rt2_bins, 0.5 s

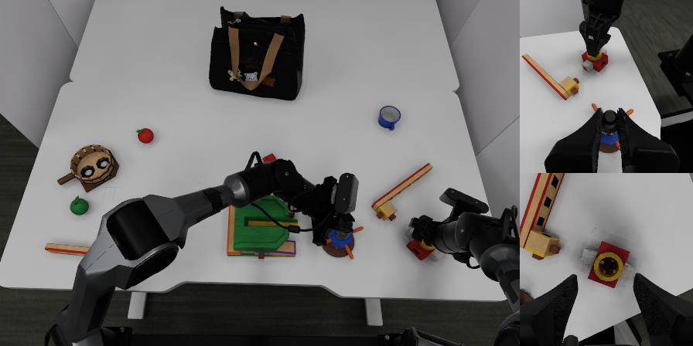R 227 -385 82, 23 -10 -97, -46 -89 -1, 66. L 241 -186 127, -17 -73 -66, -97 22 0, 16. Camera -3 -9 848, 44 1 -90, 3 -100 0

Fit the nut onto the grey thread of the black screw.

0 128 128 128 128 128 128 87 128 128 128 128 128 128 255
